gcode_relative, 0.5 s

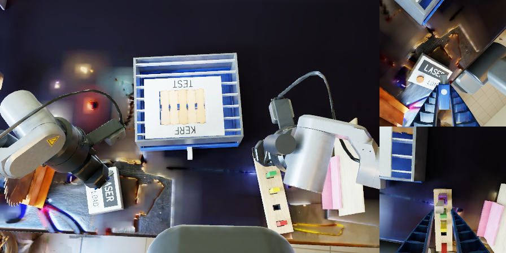R 335 -189 140, 21 4 -98, 19 -98 0, 30. L 265 203 139, -17 -27 -95, -64 -70 31, 18. Camera 134 2 1142, 25 1 -97, 2 -100 0

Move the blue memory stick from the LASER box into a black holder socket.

T1 G91 G1 X6.8 Y50.2 Z26.4 A-10.4 B-6.2 C12.7 S30.4
T2 G91 G1 X32.5 Y-49.8 Z26.9 A1.6 B11.3 C16.1 S11.3
